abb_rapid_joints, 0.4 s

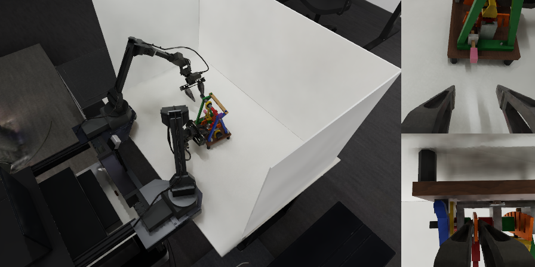R joints 60 29 42 -99 56 -22, 323 -54 82, 86 -11 -50, 13 99 1, 4. L joints 0 32 11 127 -69 -52, 412 146 107, -9 -75 -65, -99 12 0, 49. Camera -222 -696 1231, 36 46 -81, 79 -61 0
T_ROB_R: MoveAbsJ [60.2,29.1,41.6,-99.3,55.8,-22.2], vmax, fine, tool0;
T_ROB_R: g_MoveTo 3.5;
T_ROB_L: MoveAbsJ [0.3,31.6,10.6,126.5,-68.6,-52.4], vmax, fine, tool0;
T_ROB_L: g_MoveTo 48.8;

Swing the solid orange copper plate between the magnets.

T_ROB_R: MoveAbsJ [60.3,20.4,42.3,-85.4,45.9,-37.0], vmax, fine, tool0;
T_ROB_R: g_MoveTo 0.0;
T_ROB_L: g_MoveTo 49.9;
